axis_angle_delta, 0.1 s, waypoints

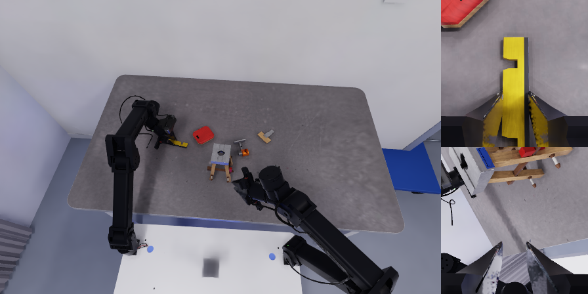R 192 -78 199, 39 69 -61, -51 -38 -77, 23. L 467 212 12, -10 -50 -86, -98 20 0, 25. Camera -108 -41 973, 50 3 -86, 5 -100 0

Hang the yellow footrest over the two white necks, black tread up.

right position: 0.0 0.0 0.0; rotation: 0.65 0.66 -0.38 0.8; gripper: 2.1
left position: 0.2 0.1 0.1; rotation: 0.39 -0.92 -0.10 1.7; gripper: 0.0
